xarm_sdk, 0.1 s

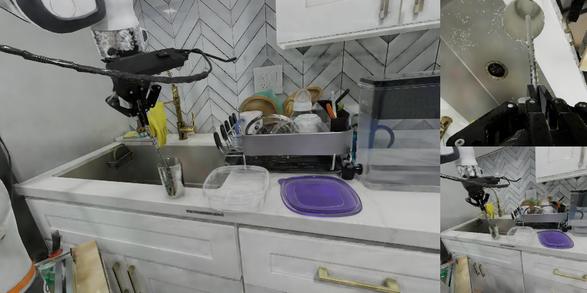R 335 82 460, 14 35 -93, -98 -6 -18, 9. Camera 184 -480 557, 53 78 -33, 80 -59 -11
arm.set_servo_cartesian([334.7, 82.3, 460.0, -169.3, 19.6, -83.0])
arm.set_gripper_position(86)

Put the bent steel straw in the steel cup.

arm.set_servo_cartesian([340.2, 76.6, 433.9, -167.7, 19.5, -83.2])
arm.set_gripper_position(0)
